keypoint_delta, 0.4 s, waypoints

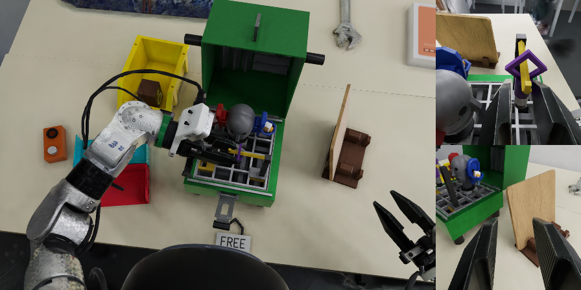R 258 509 124, -47 16 87, 88 1 48, 26. L 30 527 212, 95 26 -20, -20 -4 -98, 13. Camera 683, 0 92 40, 100 0 0

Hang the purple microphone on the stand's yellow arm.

R500500500496500498504500502 L501508499503504513497503487
